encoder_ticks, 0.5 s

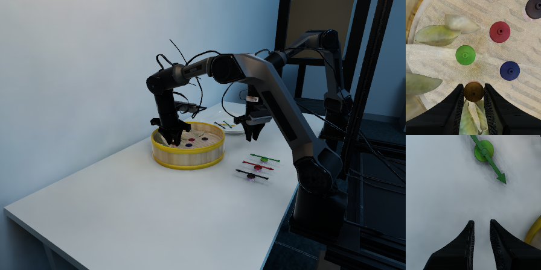R joints 51 114 -81 -1 60 -90, 241 0 57, 0 -1 -100, 62 78 0, 19. L joints -8 132 -109 -19 69 84, 464 164 55, 4 -26 -96, -100 -7 -2, 23. Camera -8 784 399, 46 -80 -38, -87 -50 0
2625,3347,1131,2034,2735,1020,19,1959,3547,806,1836,2829,3003,23

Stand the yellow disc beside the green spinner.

2411,3357,1097,2044,2751,1480,21,1851,3328,1062,1838,2767,2833,19
